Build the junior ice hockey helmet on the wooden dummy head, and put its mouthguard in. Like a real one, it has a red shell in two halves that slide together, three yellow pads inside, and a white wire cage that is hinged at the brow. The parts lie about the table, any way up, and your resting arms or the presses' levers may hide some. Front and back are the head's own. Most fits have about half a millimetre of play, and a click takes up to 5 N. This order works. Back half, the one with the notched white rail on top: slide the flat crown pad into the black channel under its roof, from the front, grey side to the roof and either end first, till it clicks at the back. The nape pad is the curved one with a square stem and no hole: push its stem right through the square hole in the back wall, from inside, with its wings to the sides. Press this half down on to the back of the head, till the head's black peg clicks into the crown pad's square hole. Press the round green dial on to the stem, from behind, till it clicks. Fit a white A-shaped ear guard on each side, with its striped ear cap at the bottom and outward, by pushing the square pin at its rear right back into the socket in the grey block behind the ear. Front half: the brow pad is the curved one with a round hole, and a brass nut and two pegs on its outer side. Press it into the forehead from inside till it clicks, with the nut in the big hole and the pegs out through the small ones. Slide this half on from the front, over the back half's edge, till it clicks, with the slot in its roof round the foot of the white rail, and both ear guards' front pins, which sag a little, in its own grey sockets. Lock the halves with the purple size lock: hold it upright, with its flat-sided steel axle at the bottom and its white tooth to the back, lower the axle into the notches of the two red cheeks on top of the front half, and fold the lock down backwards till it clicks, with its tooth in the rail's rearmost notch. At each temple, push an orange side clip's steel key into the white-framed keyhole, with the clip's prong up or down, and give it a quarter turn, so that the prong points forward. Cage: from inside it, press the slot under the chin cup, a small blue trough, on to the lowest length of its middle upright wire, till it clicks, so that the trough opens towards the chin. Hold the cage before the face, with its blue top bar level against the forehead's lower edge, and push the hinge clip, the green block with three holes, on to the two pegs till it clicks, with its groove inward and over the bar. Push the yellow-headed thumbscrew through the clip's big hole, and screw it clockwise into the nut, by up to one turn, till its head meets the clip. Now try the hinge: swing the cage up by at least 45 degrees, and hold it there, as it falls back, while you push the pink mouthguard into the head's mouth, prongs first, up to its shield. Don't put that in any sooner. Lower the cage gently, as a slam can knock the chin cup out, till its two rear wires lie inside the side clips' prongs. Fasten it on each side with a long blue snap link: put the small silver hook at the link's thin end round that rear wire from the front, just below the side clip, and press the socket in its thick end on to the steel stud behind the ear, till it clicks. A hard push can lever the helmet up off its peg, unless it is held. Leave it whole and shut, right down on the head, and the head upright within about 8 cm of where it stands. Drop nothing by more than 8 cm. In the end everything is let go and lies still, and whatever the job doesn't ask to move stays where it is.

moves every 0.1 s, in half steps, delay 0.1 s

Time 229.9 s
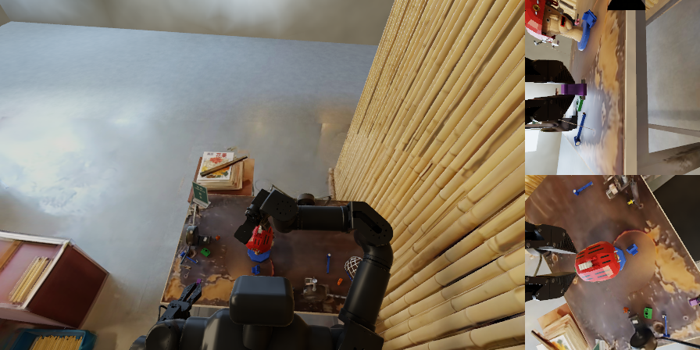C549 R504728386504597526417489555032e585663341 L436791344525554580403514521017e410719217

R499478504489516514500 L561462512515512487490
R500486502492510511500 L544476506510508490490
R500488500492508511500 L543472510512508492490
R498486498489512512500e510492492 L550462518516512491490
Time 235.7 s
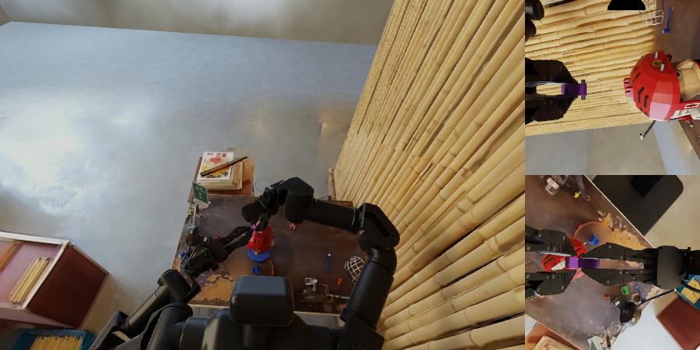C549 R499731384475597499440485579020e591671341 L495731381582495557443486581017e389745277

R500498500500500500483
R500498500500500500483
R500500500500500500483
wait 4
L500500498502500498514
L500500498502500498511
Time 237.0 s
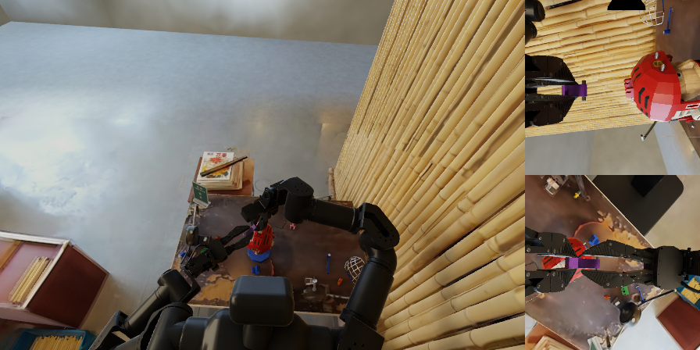C549 R499731384475597500440485579018e591671341 L495731380582495557443486581026e389745277

hold
L489500494
L480502486
L472502478
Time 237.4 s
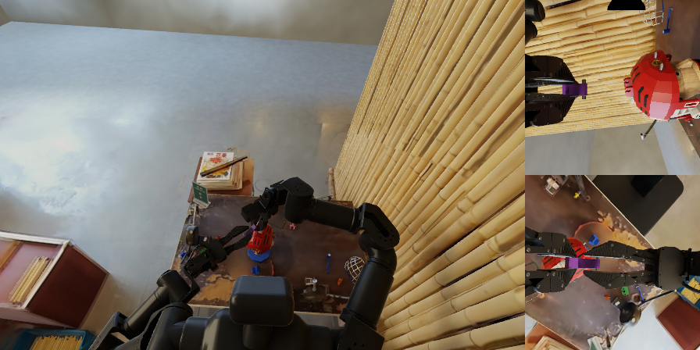C549 R499731384475597500440485579018e591671341 L493731380582495557443485581026e388744275

L470502478
L473504481
L479504484
L484502487
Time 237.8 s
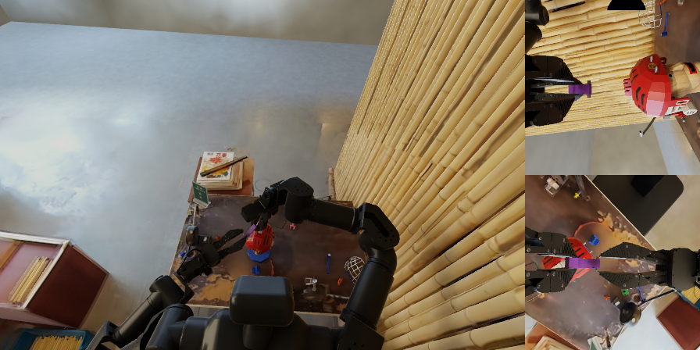C549 R499731384475597500440485579018e591671341 L488732376582495557443485581026e386741268

L486500489
L487498491
L489500492e490484488
L490500490e490482488
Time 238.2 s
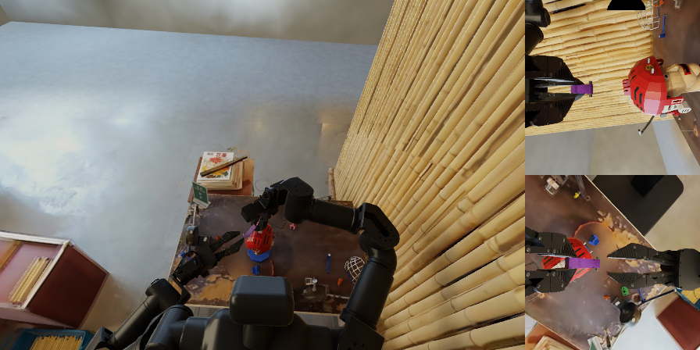C549 R499731384475597500440485579018e591671341 L485732374582495557443485581026e385738264

L489502492
L493500495
hold
hold
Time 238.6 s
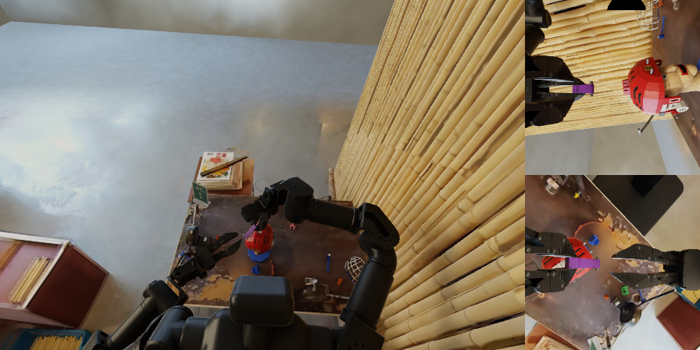C549 R499731384475597500440485579018e591671341 L483732373582495557443485581026e385737262

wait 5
R502500502505494495490 L520510492505500493500
R503500505510490490490 L538518485511500488500
R501498504512486488490 L509540477502496488500
R503498505513484486490 L468548475496492491500
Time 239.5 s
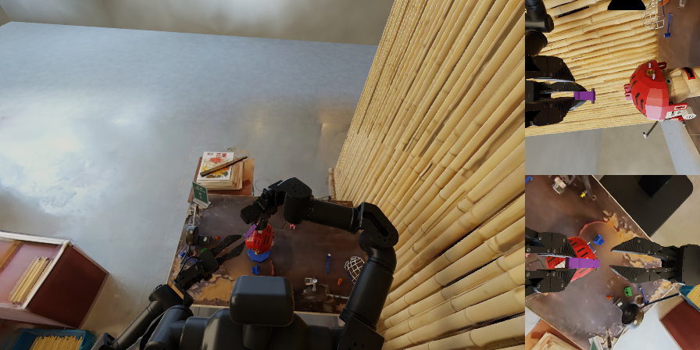C549 R500732385479598503436484575018e590670341 L487733370582488557442484580026e387739259

R504500503513484486490 L454554477491492494500
R502500502513484486490 L444544485490490498500
R503500505513484486490 L434534491491488502500
R503498505513486486490 L432530493491488502500
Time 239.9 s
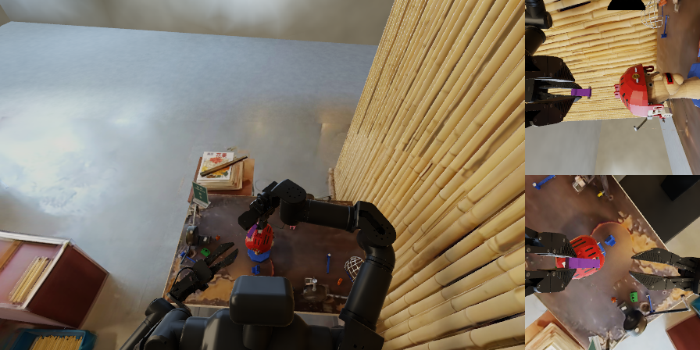C549 R501732386488599511427484566018e588667342 L478741366577487562437490577026e390736249

R504498503513486486490 L430524494491490502500
R504498503513484486490 L429518498491490504500e492458470
R504500503511486488490 L435512502493490505500e493462474
R502500502508490491490 L455510499495492503500
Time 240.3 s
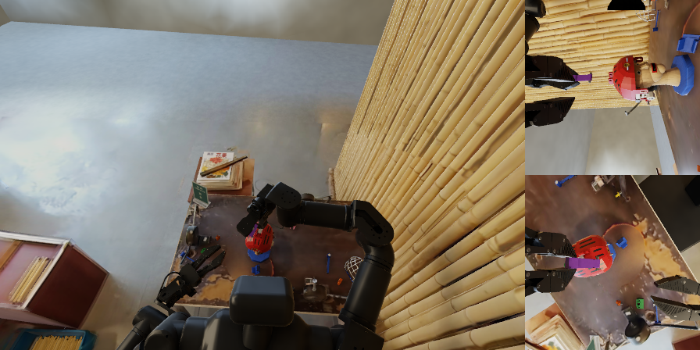C549 R501732388495598519419485557018e586664341 L464745366573492568432494573026e390729241

R503500505512486488490 L480506500
R505498507518482483490 L494504499
R505500505518478479490
R505500505518478479490
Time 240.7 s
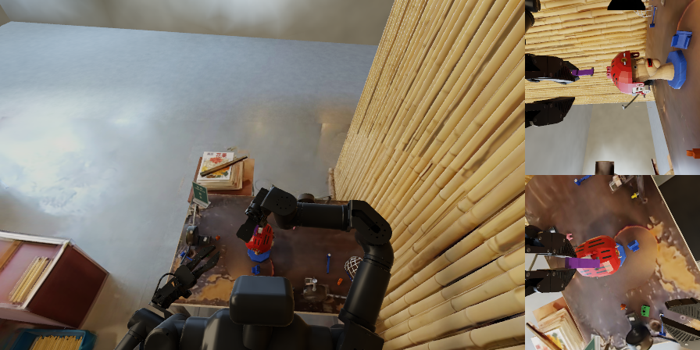C549 R502732389502596528412488547018e584662341 L460746365571494570430494571026e390727239

R505500507520478479490
R505498507520478479490
R505498505518478479490
R507498507518478479490
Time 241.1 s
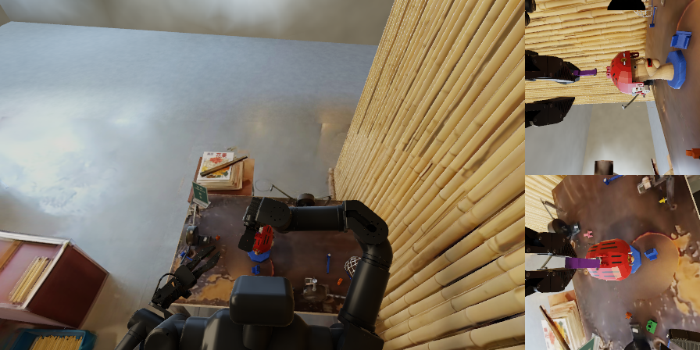C549 R503732391510590543405495531018e581658340 L460746365571494570430494571026e390727239

R504508503511486486490
R502516498503496494490
R500516500
R500516500
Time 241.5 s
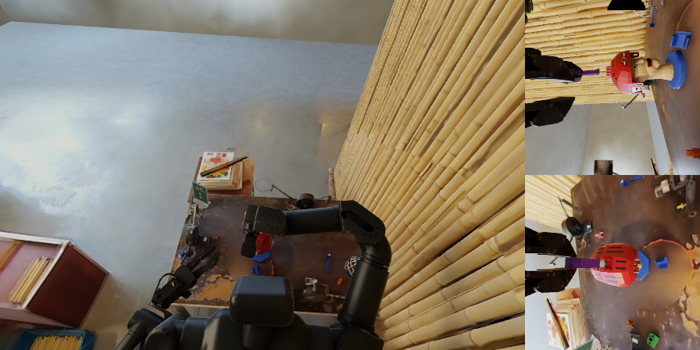C549 R504733392513586549403501524018e579656340 L460746365571494570430494571026e390727239

R498516498
R498516498
R498514498
R500508500
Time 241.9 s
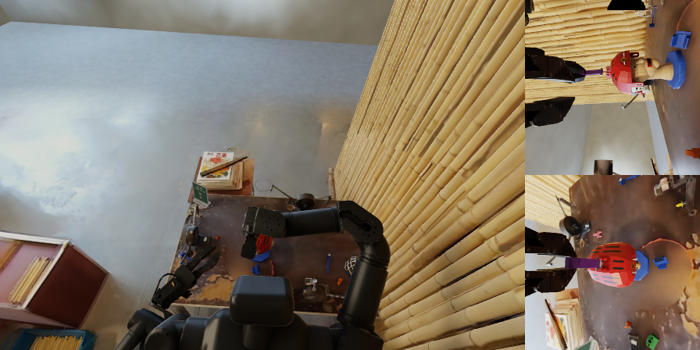C549 R504736392513586549403501524018e579658341 L460746365571494570430494571026e390727239

Re504510503
hold
hold
hold
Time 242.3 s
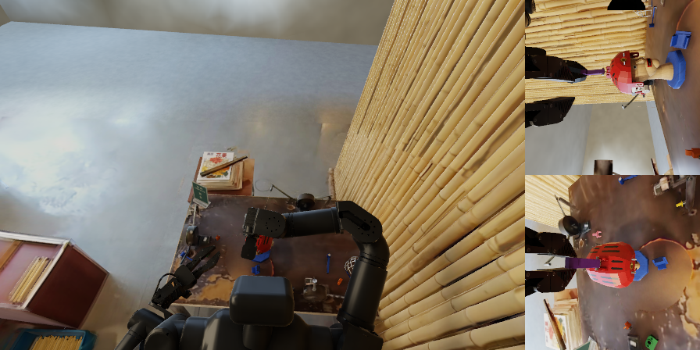C549 R504737392513586549403501524018e579659341 L460746365571494570430494571026e390727239

hold
R500500500
R498502500502500502490
R498508500
R498514500
R500514500
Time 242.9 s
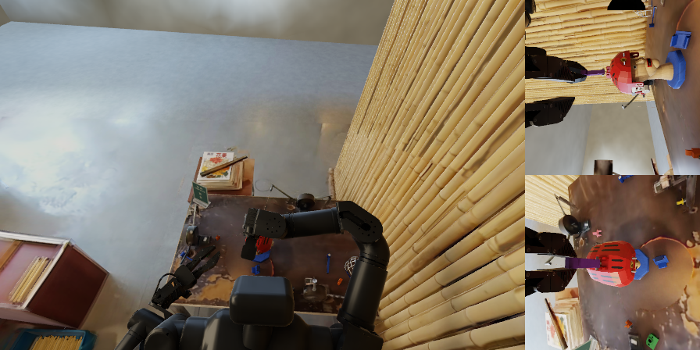C549 R503738392512586550403500524018e579659341 L460746365571494570430494571026e390727239

R500516498
R498516498
R498514498
R498510498
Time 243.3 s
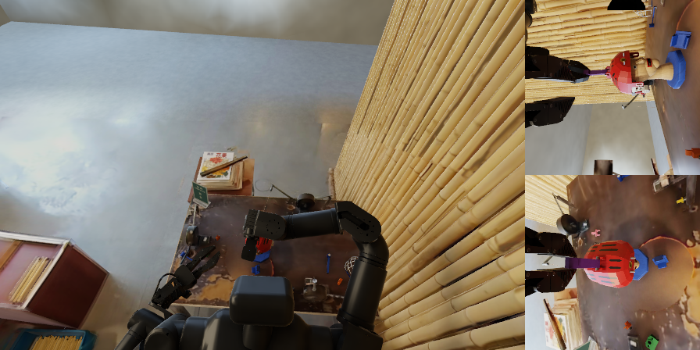C549 R504740392512586550403500524018e579660342 L460746365571494570430494571026e390727239

R500510498
R500510498e503514505
R498510500e503514505
R498510500
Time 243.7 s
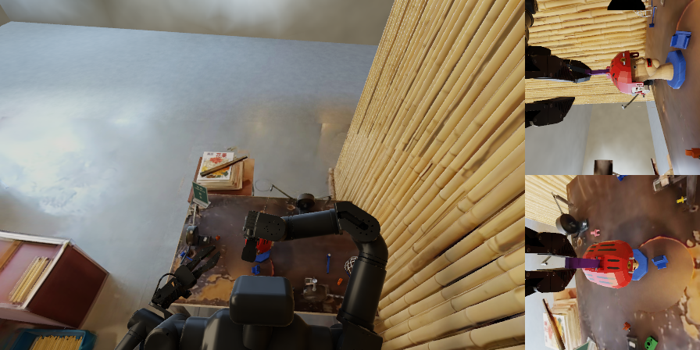C549 R504741392512586550403500524018e579662342 L460746365571494570430494571026e390727239

R500504500
hold
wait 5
R502502513500500500508
R505504525
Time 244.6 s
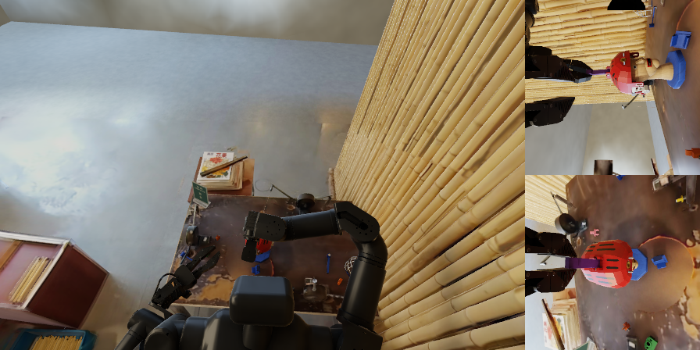C549 R503742392512586550403500524018e579663343 L460746365571494570430494571026e390727239

R510506534
R510508533500500500508
R508512530
R509514528
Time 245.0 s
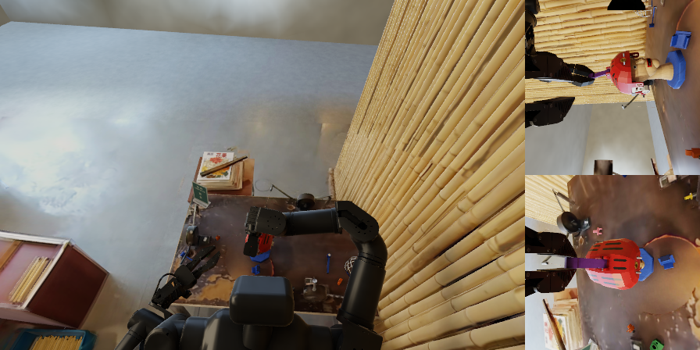C549 R505743398512586550403500523018e580664343 L460746365571494570430494571026e390727239

R507516526
R507518526
R505512515e501518506
R504512511e501518506
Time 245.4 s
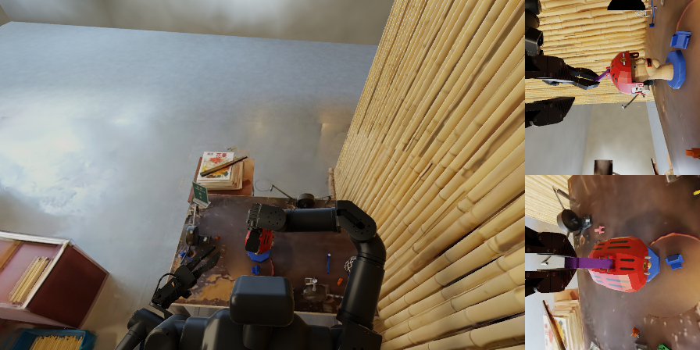C549 R506746403512586550403500523018e580666344 L460746365571494570430494571026e390727239

R502514511
R504514513
R502510509
R503510507
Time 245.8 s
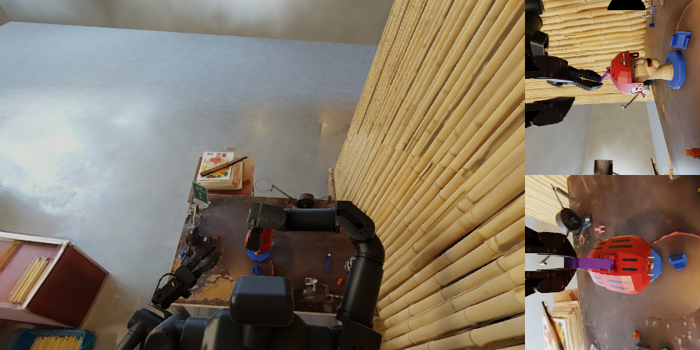C549 R507748405512586550403500524018e580668345 L460746365571494570430494571026e390727239

R501510506
R503512507
R502514509
R501510506
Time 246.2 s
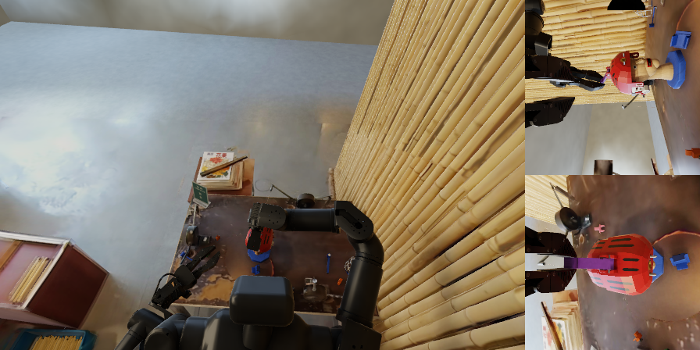C549 R507750407512586550403500524018e579669345 L460746365571494570430494571026e390727239

R500504502
hold
hold
hold
R500500500500500500514
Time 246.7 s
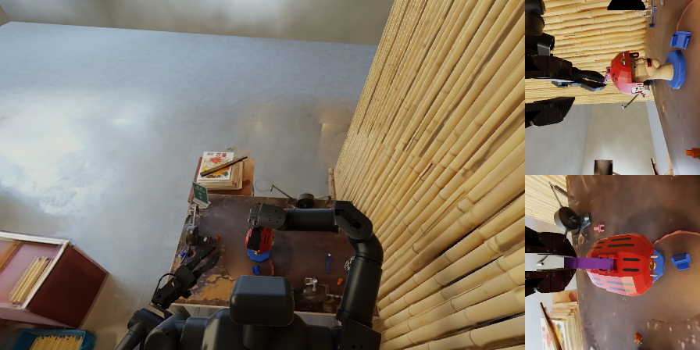C549 R507751407512586550403500524018e579670345 L460746365571494570430494571026e390727239

R500500500500500500508
R500500500500500500505
hold
hold
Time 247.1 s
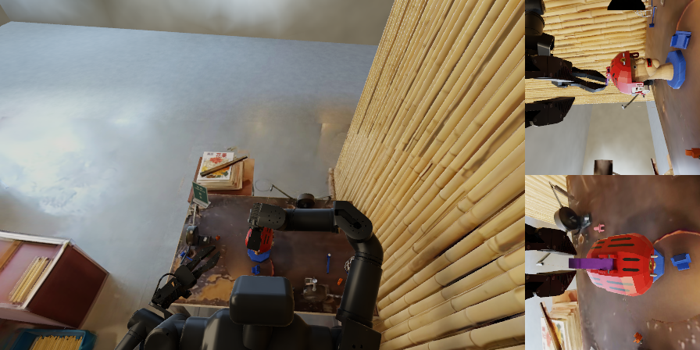C549 R507751407512586550403500524026e579669345 L460746365571494570430494571026e390727239

hold
R500468500
R500436500
R498446502502500500474
R497482495502500500474
R498504487500500500482
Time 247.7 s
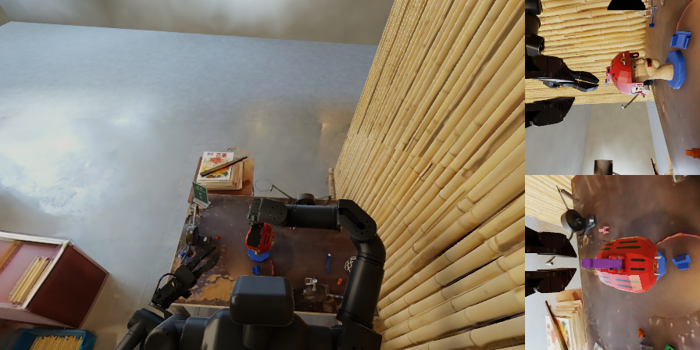C549 R507744407512586550403500523010e580666344 L460746365571494570430494571026e390727239

R498506487
R500506490
R501504494
hold
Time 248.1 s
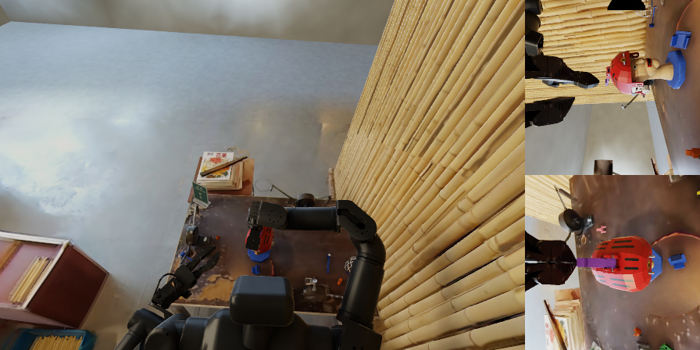C549 R506745404512586550403500523000e580666344 L460746365571494570430494571026e390727239

Re504510503
Re504510503
hold
hold
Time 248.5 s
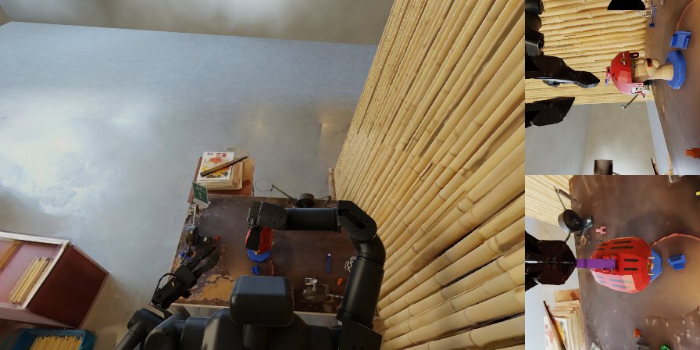C549 R506745404512586550403500523000e580668344 L460746365571494570430494571026e390727239

hold
R501502504
R503508507
R502512511
R502512509
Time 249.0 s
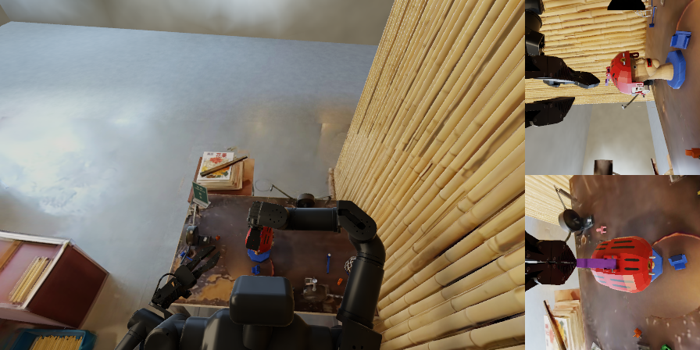C549 R507746405512586550403500523000e580668345 L460746365571494570430494571026e390727239

R503512507
R501514506
R501512504
R501512504
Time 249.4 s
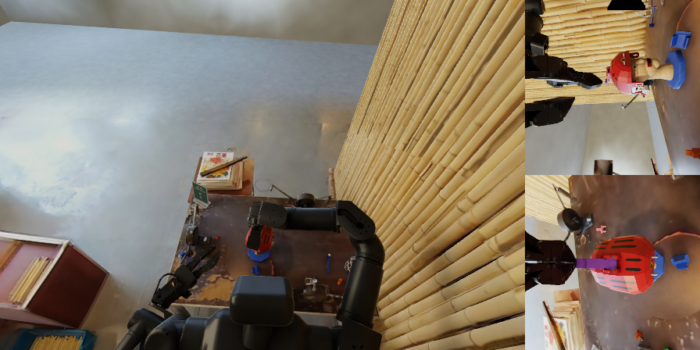C549 R507748406512586550403500523000e580669345 L460746365571494570430494571026e390727239

R501514506
R501514504
R501514504
R501514506
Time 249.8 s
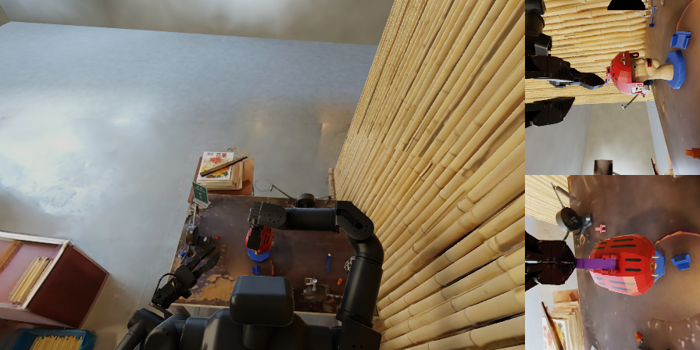C549 R507750407512586550403500523000e580670345 L460746365571494570430494571026e390727239

R501512504
R502514502e501518504
R500516502e501520504
R500514500
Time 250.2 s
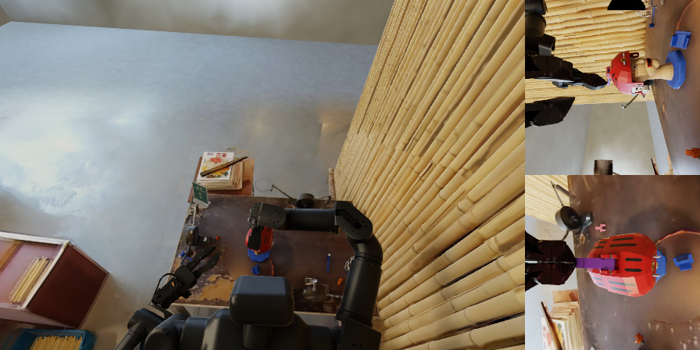C549 R507752408512586550403500523000e580672346 L460746365571494570430494571026e390727239

R502508502
R501508504
R500510502
R500512502
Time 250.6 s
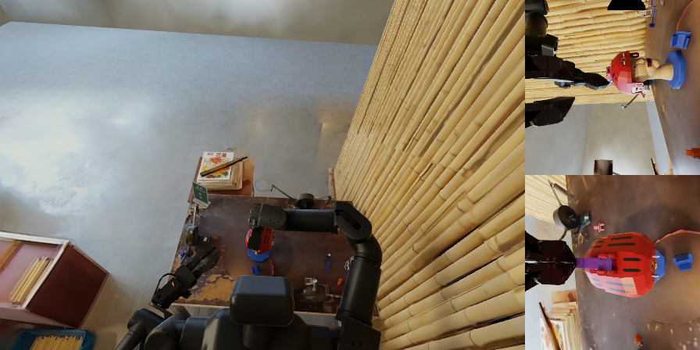C549 R507753408512586550403500523000e580673346 L460746365571494570430494571026e390727239

R500512500
R500514498
R502514498
R500500500500500500500
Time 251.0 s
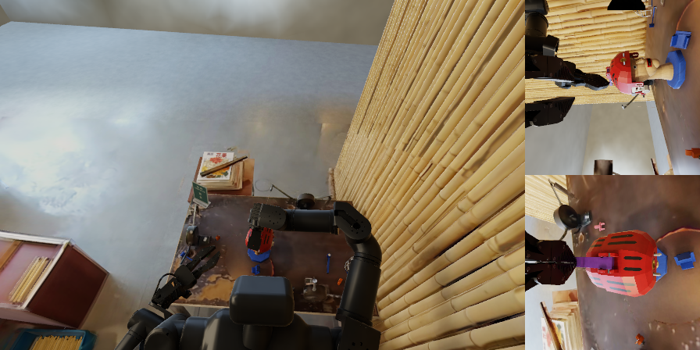C549 R507754409512585551403499523000e580673346 L460746365571494570430494571026e390727239

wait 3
R501502496
R503500493498500500500
R503504493
R503508496
R502510498
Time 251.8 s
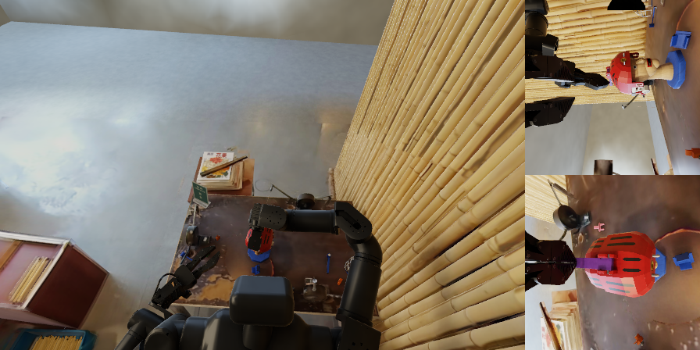C549 R507753408512586550403499523000e580673346 L460746365571494570430494571026e390727239

R502514500
R502516500
R502518498
R501518496
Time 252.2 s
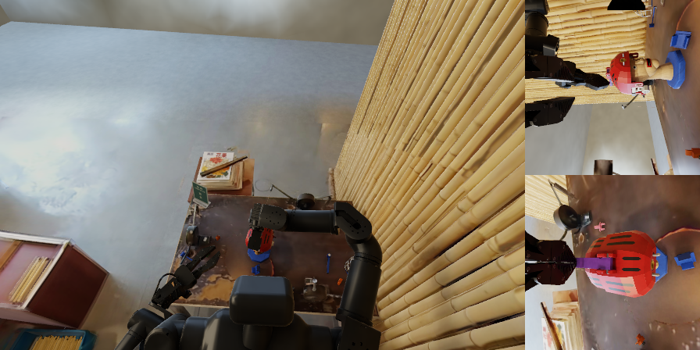C549 R508754409512585551403499524000e580674346 L460746365571494570430494571026e390727239

R500500500500500500500
hold
hold
hold
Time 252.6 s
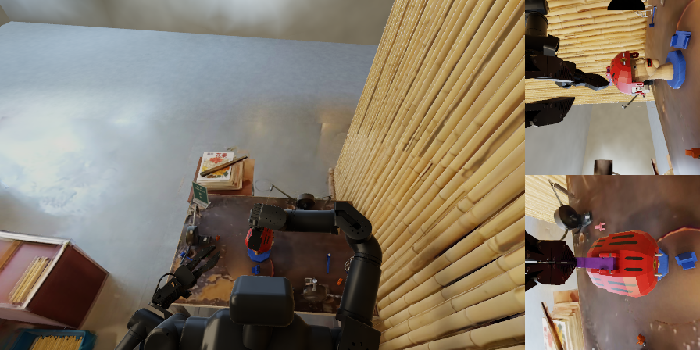C549 R507753409512585551403499524000e580674346 L460746365571494570430494571026e390727239

hold
R501502496
R502500490496500499500
R502504492
R501508496
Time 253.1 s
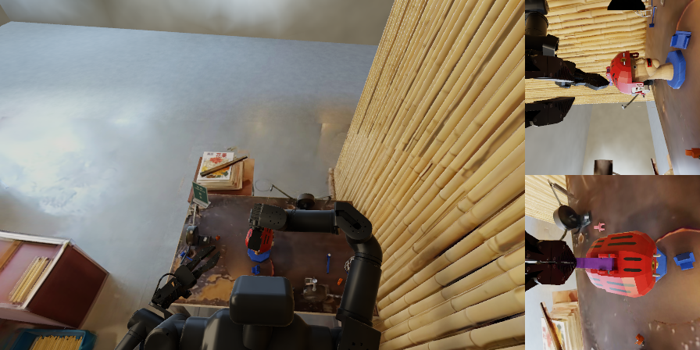C549 R508753408512586550403499524000e580673346 L460746365571494570430494571026e390727239

R500510500
R500512500
R500516498
R500522498
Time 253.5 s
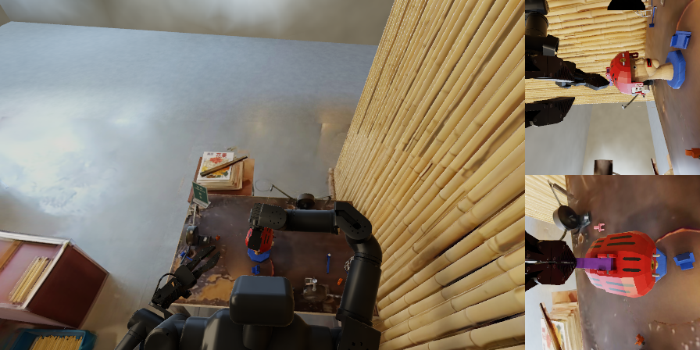C549 R508754409512586550403499524000e580674346 L460746365571494570430494571026e390727239

R501520496
R500500500500500500500
R500500500
hold
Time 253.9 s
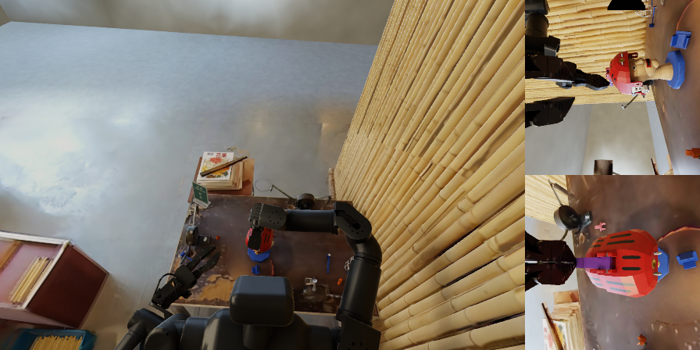C549 R508754410512585551403499524000e580674346 L460746365571494570430494571026e390727239

hold
R500488498
R499474496
R498442491
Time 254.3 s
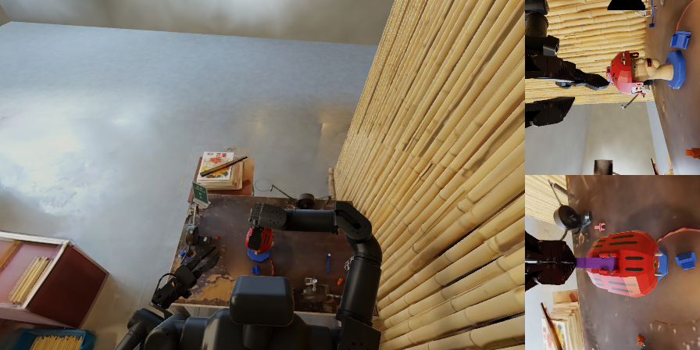C549 R508753409512586550403499524000e580673346 L460746365571494570430494571026e390727239

R496412491
R494434497
R497472504
R500496500
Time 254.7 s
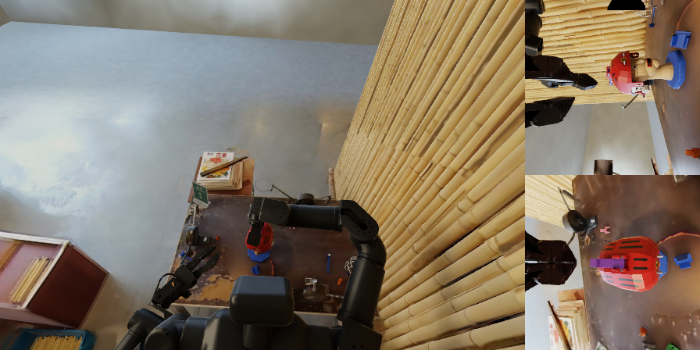C549 R507742407512586550403499524000e581668344 L460746365571494570430494571026e389727239

R500496502
R500496502
R502496502
R500496502
R500496502
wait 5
L500498512494500509500
L498498522487502516500
L498498530483504523500
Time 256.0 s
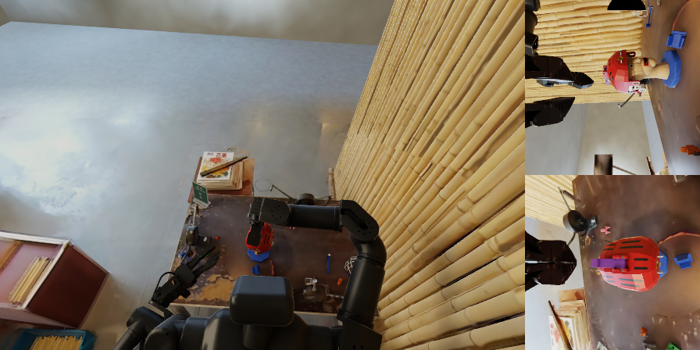C549 R507742407512585551403499524000e581668344 L459747367571499570430494571026e387725241

L497510538478502528500
L496514540478502530500
L496514540478504530500
L496520542478502530500
